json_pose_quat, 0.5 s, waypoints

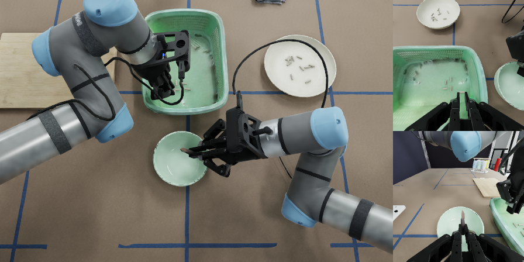R 401 -25 79, 1 82 -57, 100 -1 0, 11. L 568 37 78, -1 -27 -96, -100 1 0, 16. Camera 189 -18 796, 35 -1 -94, -1 -100 1
{"right": {"position": [0.401, -0.025, 0.079], "rotation": [0.323, -0.632, -0.623, -0.329], "gripper": 0.011}, "left": {"position": [0.568, 0.037, 0.078], "rotation": [0.098, 0.697, -0.705, 0.094], "gripper": 0.016}}

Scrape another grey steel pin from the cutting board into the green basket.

{"right": {"gripper": 0.000}, "left": {"position": [0.582, 0.039, 0.064], "rotation": [0.075, 0.699, -0.707, 0.072], "gripper": 0.000}}
